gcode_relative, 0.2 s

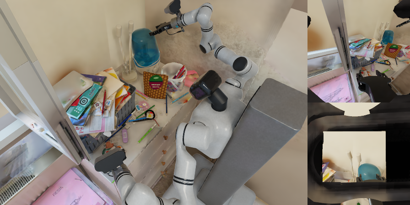R 527 -237 367, 82 10 -56, 13 -99 2, 66. L 237 414 234, 74 -32 -60, -40 -92 -1, 66. Camera -132 602 1049, 39 -49 -78, -78 -62 0

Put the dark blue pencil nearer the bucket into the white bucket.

T1 G91 G1 X-6.1 Y7.7 Z-7.7 A0.6 B0.8 C-2.5 S56.7
